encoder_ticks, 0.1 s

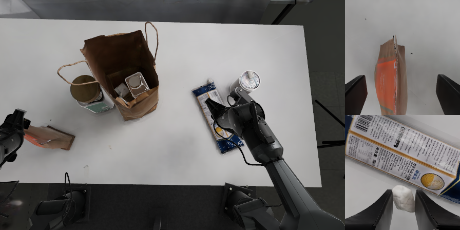R joints 32 91 -60 -2 59 61, 291 -214 118, 12 1 -99, -69 -72 -9, 23. L joints 3 62 -53 22 65 -71, 228 393 199, 28 37 -89, 92 -38 13, 69. Camera 194 -42 747, 17 -2 -99, 1 -100 2
2417,3083,1363,2024,2716,2743,23,2078,2758,1448,2299,2793,1239,69

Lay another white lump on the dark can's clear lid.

2361,3105,1280,2000,2751,2565,18,2078,2758,1448,2299,2793,1239,69
